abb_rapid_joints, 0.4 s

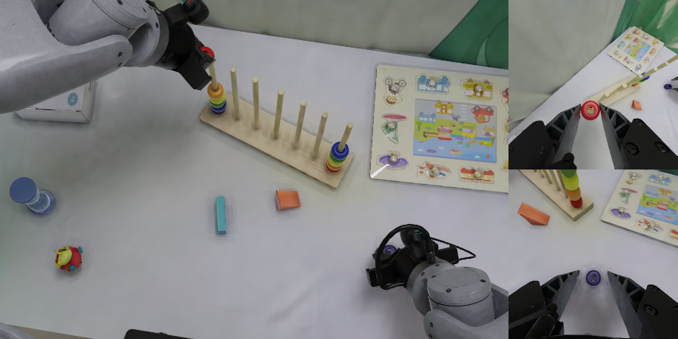R joints -43 -5 -11 -124 77 15 -24, 287 -239 46, 45 21 -87, 41 -91 -1, 43. L joints -18 -41 28 -102 -103 44 4, 485 101 248, 35 -35 -87, -71 -71 0, 28. Camera 81 -39 1092, 28 4 -96, 16 -99 0
T_ROB_R: MoveAbsJ [-42.6,-4.9,-10.8,-124.4,77.4,15.2,-23.6], vmax, fine, tool0;
T_ROB_R: g_MoveTo 43.1;
T_ROB_L: MoveAbsJ [-18.5,-40.7,28.2,-102.0,-103.1,44.2,4.0], vmax, fine, tool0;
T_ROB_L: g_MoveTo 27.7;

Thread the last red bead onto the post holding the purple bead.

T_ROB_R: MoveAbsJ [-43.1,-5.3,-11.3,-123.5,76.8,14.4,-23.3], vmax, fine, tool0;
T_ROB_R: g_MoveTo 43.7;
T_ROB_L: MoveAbsJ [-20.2,-42.7,30.5,-101.2,-104.9,42.5,4.3], vmax, fine, tool0;
T_ROB_L: g_MoveTo 0.0;
